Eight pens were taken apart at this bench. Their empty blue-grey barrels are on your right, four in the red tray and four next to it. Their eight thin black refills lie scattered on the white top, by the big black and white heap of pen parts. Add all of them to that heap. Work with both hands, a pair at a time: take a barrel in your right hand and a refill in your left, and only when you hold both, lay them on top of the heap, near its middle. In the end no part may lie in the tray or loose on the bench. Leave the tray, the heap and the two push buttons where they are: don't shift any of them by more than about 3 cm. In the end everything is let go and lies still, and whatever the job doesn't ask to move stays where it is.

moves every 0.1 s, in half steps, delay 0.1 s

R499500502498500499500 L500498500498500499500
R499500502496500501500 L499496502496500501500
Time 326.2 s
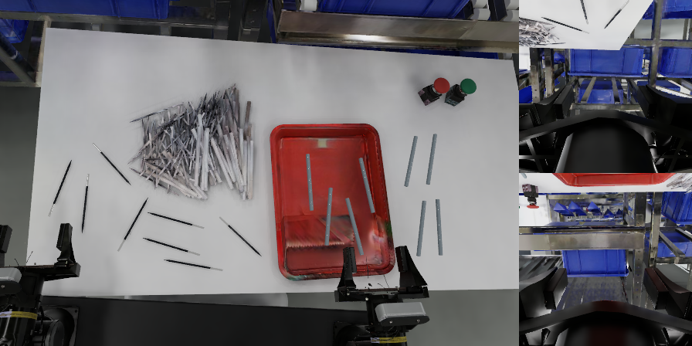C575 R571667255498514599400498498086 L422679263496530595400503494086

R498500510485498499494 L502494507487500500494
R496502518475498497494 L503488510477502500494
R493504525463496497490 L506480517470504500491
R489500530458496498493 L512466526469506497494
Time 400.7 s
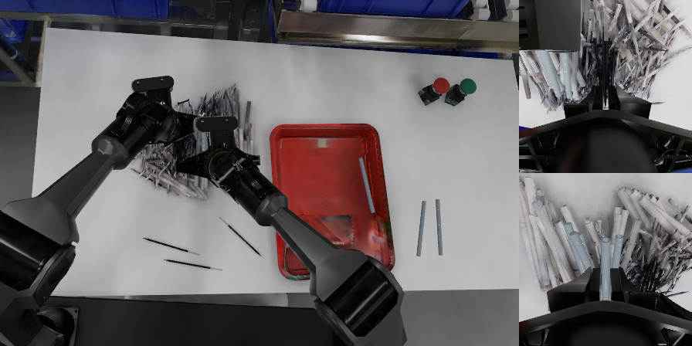C575 R497701301487593533401491486020 L477699316510597522402513485016

R508486496 L499516497
R542476490499510502500 L499514497
R577468481497516501500 L499514497
R619470477497522501500 L499506496
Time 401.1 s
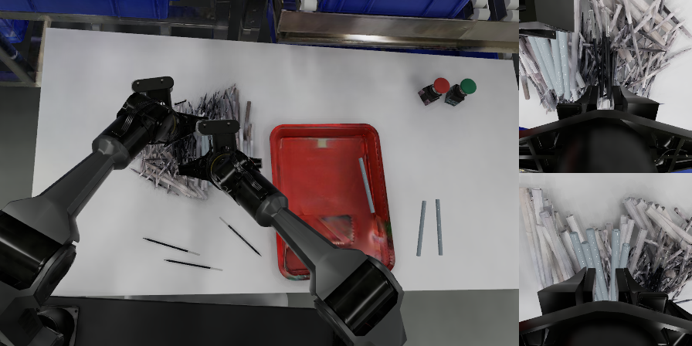C575 R502700299489594531401492488021 L477699316510597522402513485017

R640472479499524502500 L503498492
R649480478500518500500 L523482466497512503500
R650486474498508499500 L542466437496520505500
R646490472497496497500 L559464413497550508500
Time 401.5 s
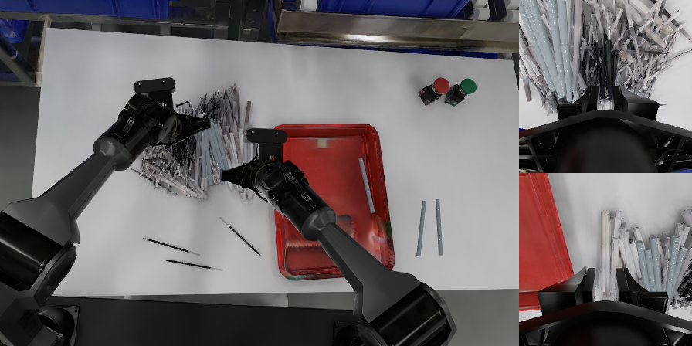C575 R526697294493595531400493498021 L480698313510597521401513489017

R645494470495488496500 L565470402498572512500
R643498469495480496507 L556484412497590514509
R644500467494476498507 L548492420495596513509
R642502467494474498506 L541498428496598511510
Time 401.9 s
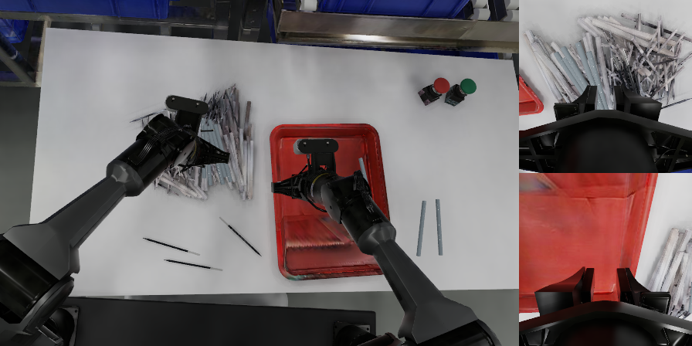C575 R547695290493596528401495490026 L489693301513598518404508525023

R639504463496474501500 L540500432496598511506
R636508460495478502500 L539500433497598509508
R633512455496482505500 L537500435497598508505
R631512456497488508500 L538500437499600504506
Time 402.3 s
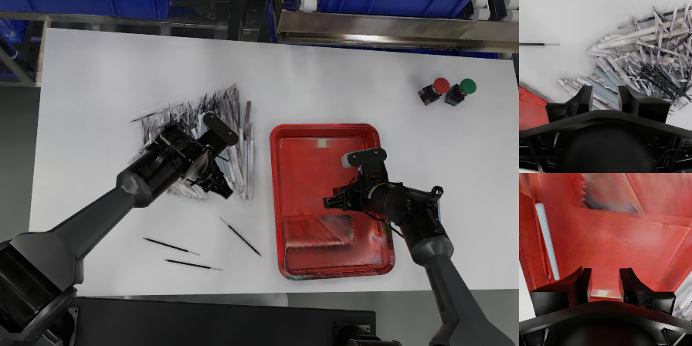C575 R575695284490595528403497475030 L496693291515598509435503576035

R630512458499494508500 L539498440499600502500
R628512459499506508500 L540500438497600501500
R626516463500516511500 L541500434497600501500
R628520466500530513500 L541506428496600501500
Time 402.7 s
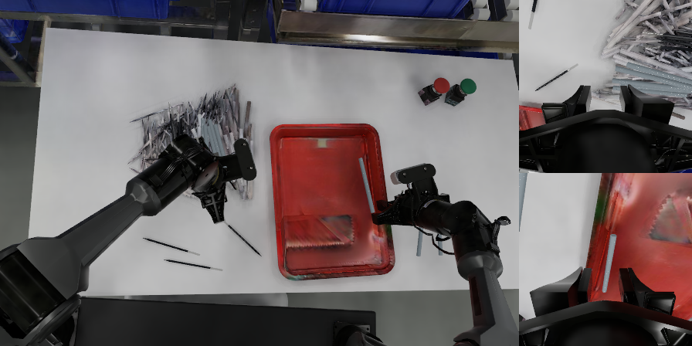C575 R599695278492595531403499476030 L501692284518598502485501599039

R630520471500538513500 L543512424494598498500
R618522473500542513500 L549518413492598497500
R608526478500542513500 L556522405492598497500
R583528483502534513500 L562532393492580499500
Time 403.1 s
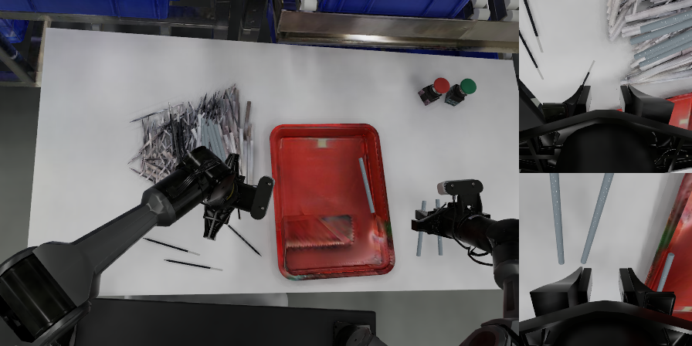C575 R621698274498595532400499495030 L509693274519598494539498592039

R563528491502528511500 L565540385491560501500
R533522497502518511500 L554546405490536503500
R514518503502512511500 L539550427490522503500
R501510504502508511500 L523540455491510501500
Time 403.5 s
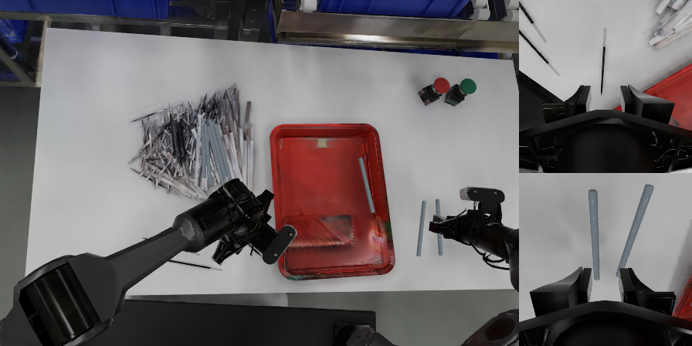C575 R629701272500595532400499505030 L518699260515598488563499578039

R495506507503506510500 L510528472491506501500
R494504506503506510500 L501518479490502503500
R494504506503506510500 L499512478490500503500
R492504505503506510500 L499510478490500503500
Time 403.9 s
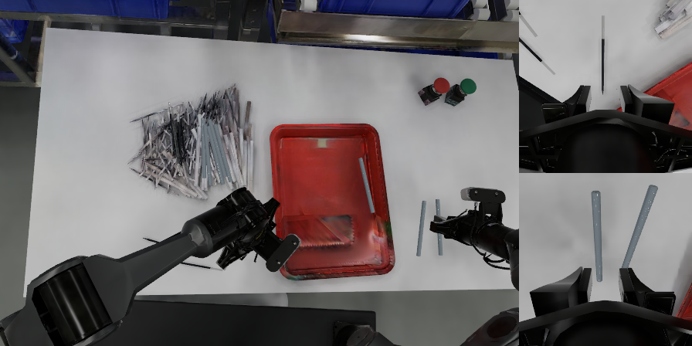C575 R630702272500595532400499505030 L520702259516598488565499576039

R492504505503506510500 L499510478490500503500
R492504505502506511500 L499510478490500503500
R492504505502506511500 L499510478490500503500
R490504505502506511500 L499510478490500503500
R490504505502506511500 L497510478490500503500
R490506505502506511500 L497510478490500503500
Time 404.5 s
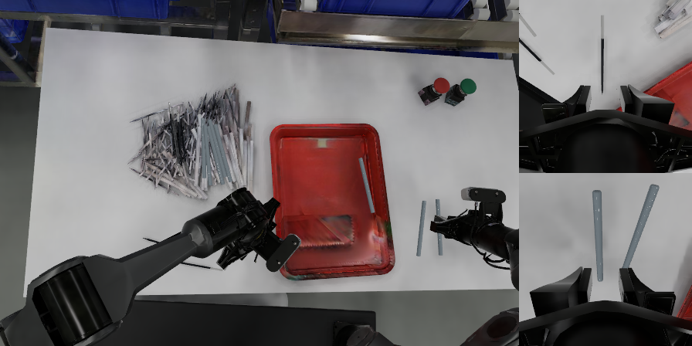C575 R630702272501595532400499505030 L520702259516598488564499576039

R490504505502506511500 L498508482492500504500
R490504505502506511500 L498508487492500504500
R490506505502506511500 L498506487492500504500
R490506505502506511500 L498506487492500504500
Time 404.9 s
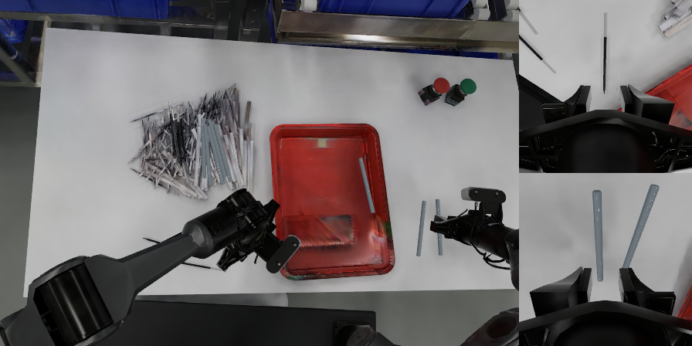C575 R630702272501595532400499505030 L520703258516598487564500576039

R490504505502506511500 L500502487495500502500
R490504505502506511500 L500502489
R490504505502506511500 L500502489
R490506505502506511500 L500502489493500502500
R490506505502506511500 L498502489493500502500
R492504504503504510500 L498502489495500502500
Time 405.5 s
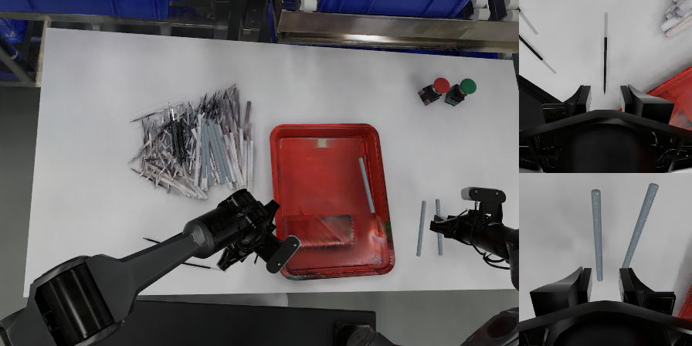C575 R630702272500595533400498506030 L520703258516598487564500576039

R492504504501504509500 L500502489
R492504504501504509500 L500502489
R492504504501504509500 L498502489495500502500
R491502501501504509500 L498502489495500502500
R492502504501504509500 L498502489495500502500
R493502502501504509500 L498502489495500502500
R493502502501504509500 L498502489495500502500
R491504501501504509500 L499502491
R490504503501502509500 L499502491
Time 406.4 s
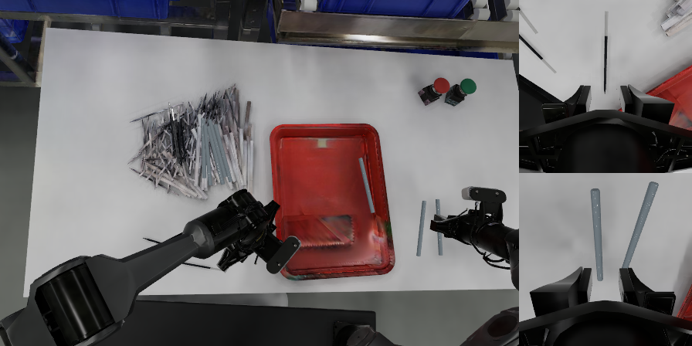C575 R630702272500594533400498506030 L520703258516598486564500576039

R490504503501502509500 L498502493
R491504501501502509500 L498502495
R491502501501504509500 L498502495
R490502503501504509500 L498502495
R490502503501504509500 L497502497
R490502503501504509500
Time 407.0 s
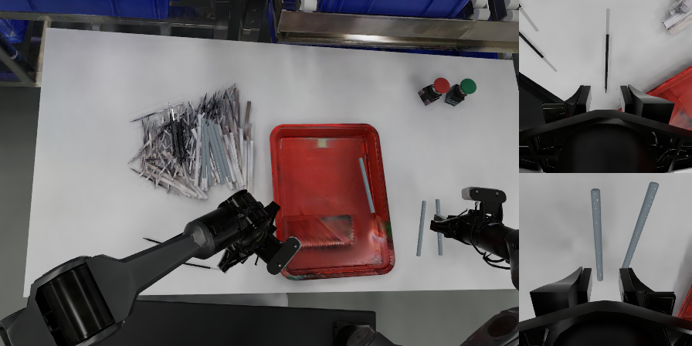C575 R630702272500594533400498506030 L520703257515598486564501576039

R490504503501504509500
R490504503501504509500
R493502502502502507500
R493502502500502506500
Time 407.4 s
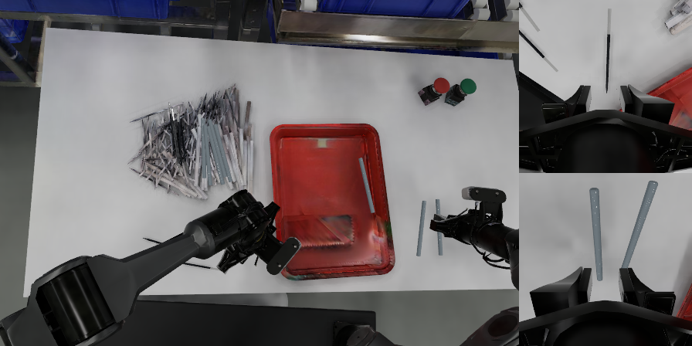C575 R630702272500594533400497507030 L520703257515598485564502576039

R494502500500502506500
R496496488500502506500 L502504501
R496488475501504504500 L502510501
R499508457 L506520502
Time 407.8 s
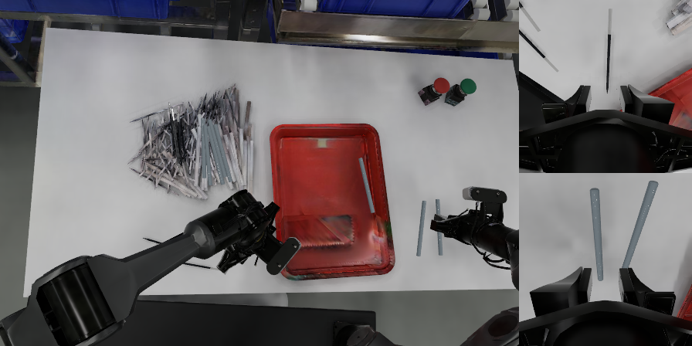C575 R631701272500594534400497508030 L520704257515598485564502576039

R497530444503498503500 L509526503503502499500
R492550452 L512528507
R494554470 L512526507506502496500
R494548487501500503494 L511522506506502496485
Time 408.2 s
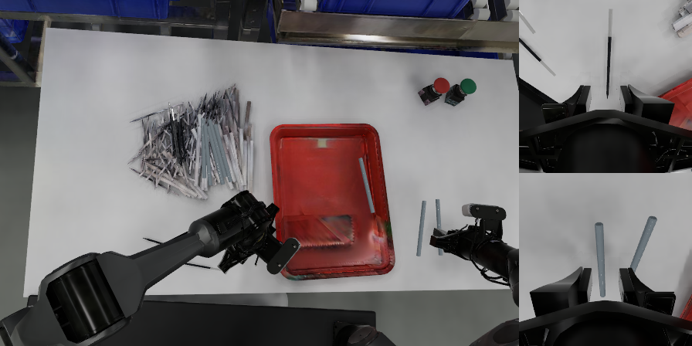C575 R631706264500594535400497506030 L520708257514598484565503576039

R492544493501502504494 L508520503505502498485
R489536496500502506500 L504522501503502497491
R487530495500502506500 L500524500
R485526495499502508500 L496524501
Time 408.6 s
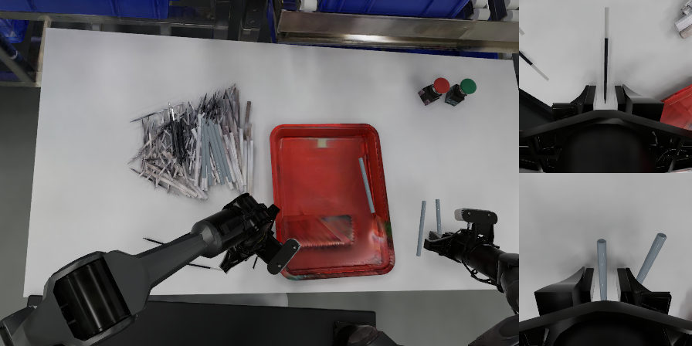C575 R631711263500594535400498507025 L521711257514598485565502576024

R481524493499500508500 L496522501
R481522493499500508500 L497514501
R482522491497500508500 L497514501
R482520491497502509475 L497514501502500501477
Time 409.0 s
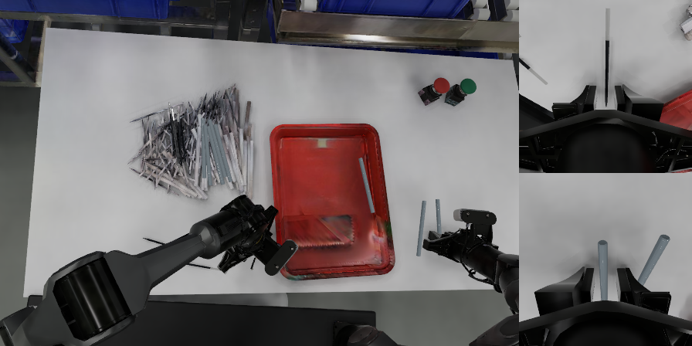C575 R631711264501593536400499506024 L520712257515598486565501576023

R480520491497502509475 L497514501502500501477
R477520492496502511489 L494514498501500503490
R473520492497500514493 L491512497
R473520492497500514493 L491512497
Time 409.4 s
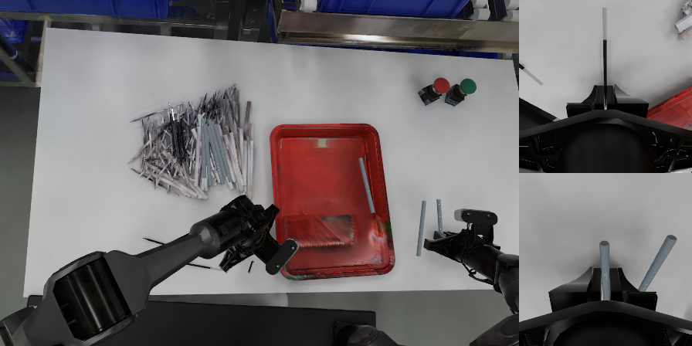C575 R632711264504593536400501507008 L521712257517598487565499576002

R473520492497500514493 L492512497
R473520492497500514493 L492514497
R473520492497500514493 L492512497
R477512494497500514493 L496504499
R481504495498500512493 L500496500
R480474497498500512493 L497464501
R479444499498500512493 L497434503
R473430503498500510493 L493420512
R470430506499500508493 L490416522
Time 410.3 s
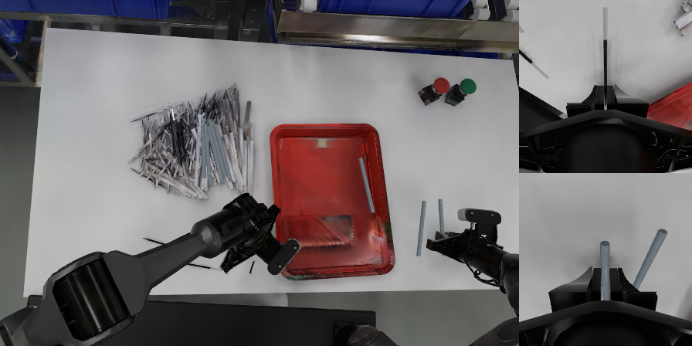C575 R632705263502593536400499507008 L521706257515598485565502576002

R468456505499500508493 L487440525
R468478505499500508493 L485464524
R477494504498500506493 L491480520
R482500502498500506493 L495486515
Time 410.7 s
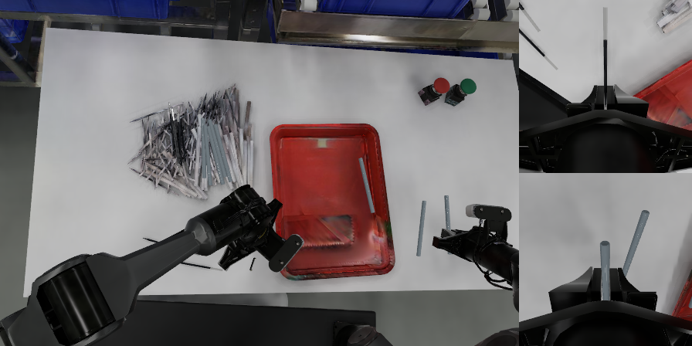C575 R629699264502593536400499508008 L520700259514598485565502576002

R483502500500500506493 L498486512
R485502499500500506493 L498486512
R485502499500500506493 L498486512
R485504499499500508493 L498486512
R485504499499500508493 L498486512
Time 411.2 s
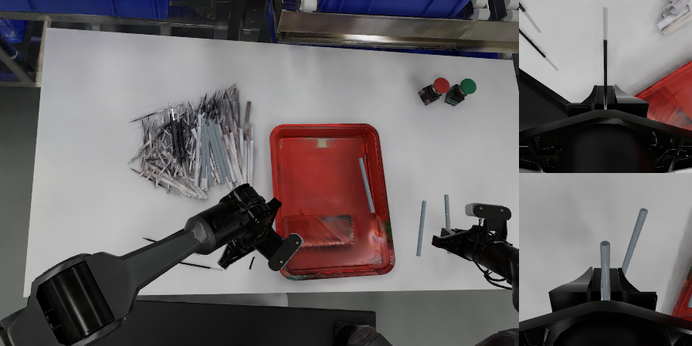C575 R629699264502594535400499508008 L520700259514598485565502576002

R485504499499500508493 L498488510
R485504501499500508493 L500492506
R485504501499500508493 L499496504
R487504500500500506493
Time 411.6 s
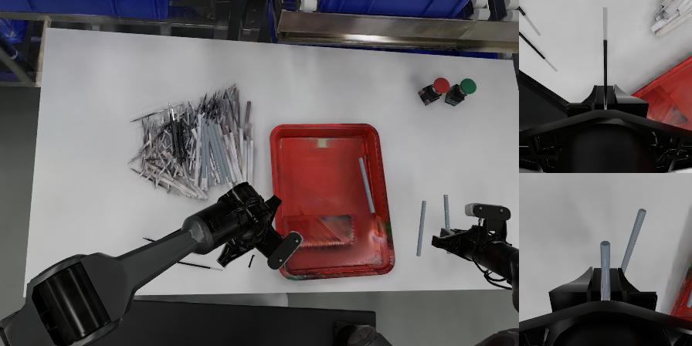C575 R629699264501594535400498507008 L520699260515598487565500576003

R489504500
R491502501
R491502501
R489504500
R489504500
R489504500
R489502500
R489502500
R491504501
R491502501
R491502501
R484502503 L496498505500498500499
R477502504499498504493 L492496510498496499499
R445498512498490506493 L478490532499476502499
R418494519498484506493 L466484552499458504499
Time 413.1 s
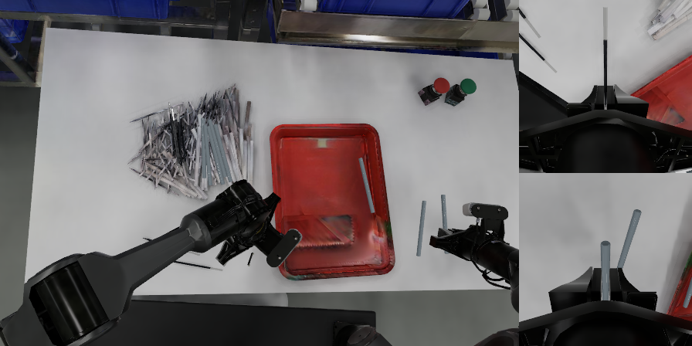C575 R626699265499594535400497505008 L519698262516598488563499577003

R384490526496482505493 L457484565497432503499
R364490529494482506493 L456484569496416505499
R352492531494490506493 L459488566496408505499
R352492531492498505493 L464492564497404503499
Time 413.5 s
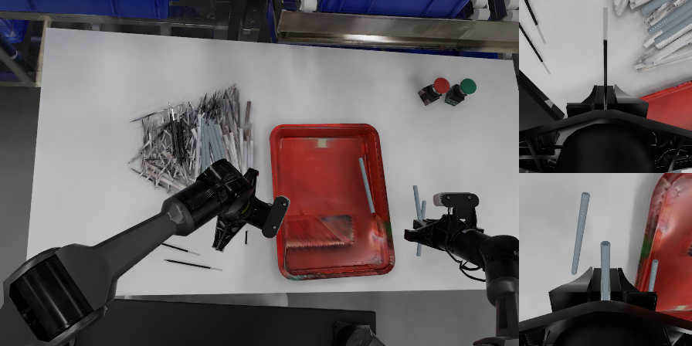C575 R605696270494594533400496494008 L511694273517598493528502596003

R354494534494508504493 L465494560497402501499
R358492538497514501493 L468496559498402499499
R362492541502520501493 L472496560501402498499
R362492546504522501493 L472496560501402496499
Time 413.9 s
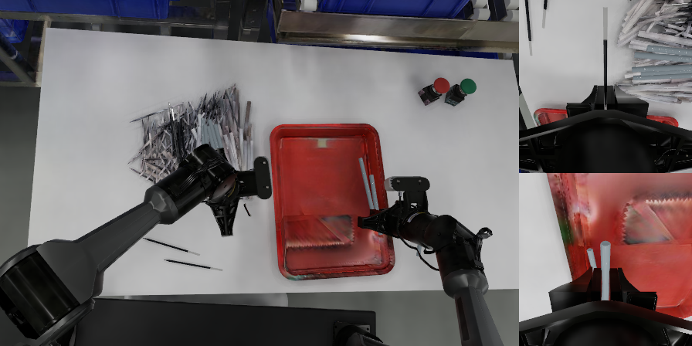C575 R580695275493596529400493498008 L505693281516599500474504597003

R361490547508522503493 L471496562502402494499
R361486554512520502493 L470496564503402492499
R357486559513514505493 L469496567503402491499
R354486562515510505493 L469496567504402489499
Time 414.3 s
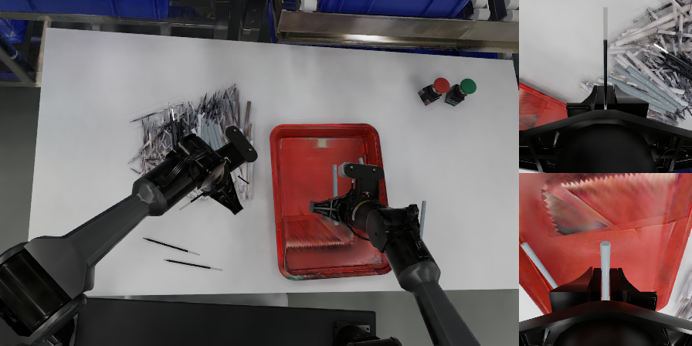C575 R557693280495595530401493508008 L500692290514599509428505569003

R350486560515500505493 L465496572505402487499
R348484562515492505493 L463496578505404487499
R347484559513482505493 L450500597507408488499
R347482557514472503493 L441502615509414488499
